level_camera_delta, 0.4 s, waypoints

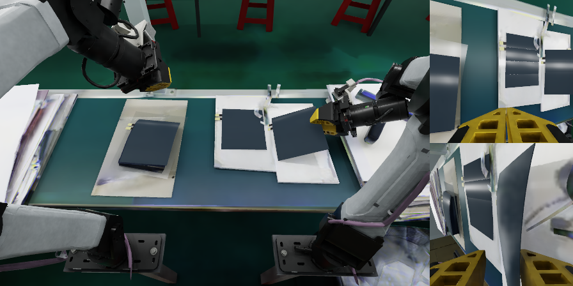R 274 475 400, -79 57 24, 58 82 -3, 26. L -114 315 383, 43 81 39, 88 -47 0, 0. Camera 553, -1 82 58, 100 1 0

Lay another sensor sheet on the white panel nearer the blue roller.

R518534499501499457509 L500499501500500500500
